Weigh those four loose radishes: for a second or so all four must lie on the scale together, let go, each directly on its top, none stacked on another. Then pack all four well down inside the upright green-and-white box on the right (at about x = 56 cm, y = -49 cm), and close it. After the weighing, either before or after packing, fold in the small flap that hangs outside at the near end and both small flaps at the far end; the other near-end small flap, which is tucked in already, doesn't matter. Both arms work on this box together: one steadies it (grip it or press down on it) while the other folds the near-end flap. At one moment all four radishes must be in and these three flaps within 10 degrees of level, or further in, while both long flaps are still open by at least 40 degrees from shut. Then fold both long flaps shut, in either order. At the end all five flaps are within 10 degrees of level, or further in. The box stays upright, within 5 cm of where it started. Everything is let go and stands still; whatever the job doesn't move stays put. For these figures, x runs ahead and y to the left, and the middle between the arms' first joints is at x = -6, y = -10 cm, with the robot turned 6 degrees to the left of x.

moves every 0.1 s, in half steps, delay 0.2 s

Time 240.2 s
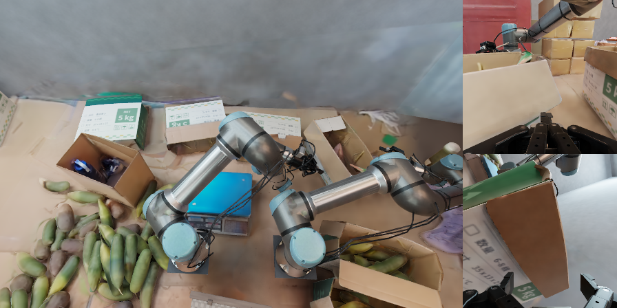C559 R674766405410496543518406530088 L610770381589531468466499406000

R478502493
R478502493
R480500493
R480500495
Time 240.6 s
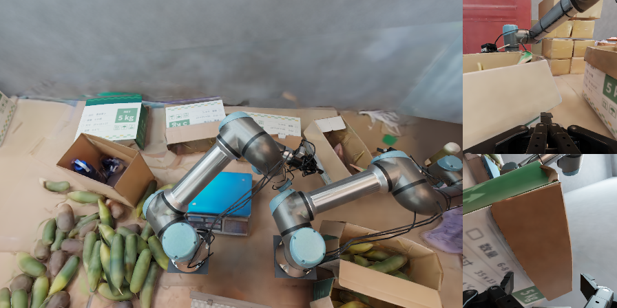C559 R671767404410496543518406530088 L610770381589531468466499406000

R482500495
R484500495
R486500497
R490498497
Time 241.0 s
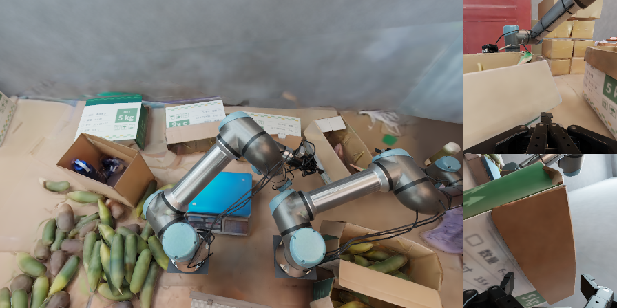C559 R669767403410496543518406530088 L610770381589531468466499406000

R490498499
R490498499
R490496499
R492496498
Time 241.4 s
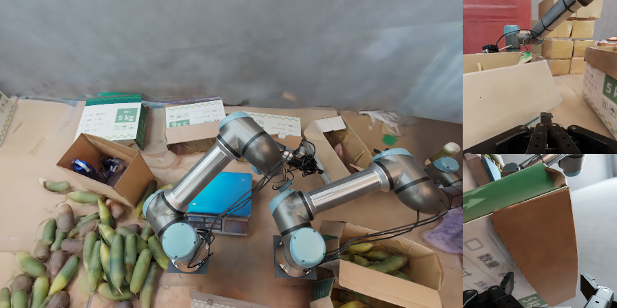C559 R668768403410496542518406530088 L610770381589531468466499406000

R492496498
R492496498
R492498498
R492498498
